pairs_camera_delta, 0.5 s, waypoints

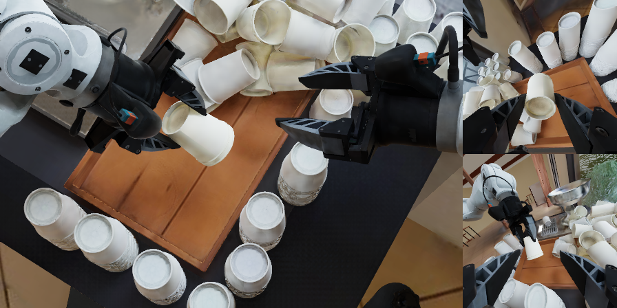R 79 -55 806, -90 -12 42, 37 -71 60, 70. L -57 -36 855, 57 32 76, -66 73 18, 47. Camera 959, 0 -28 -96

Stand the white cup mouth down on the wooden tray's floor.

R: position x=+28 y=+6 z=+3 rotation rx=+4.0 ry=+7.3 rz=-3.0 grip=+1 | L: position x=+7 y=+18 z=+18 rotation rx=+8.6 ry=-13.4 rz=+12.1 grip=-4
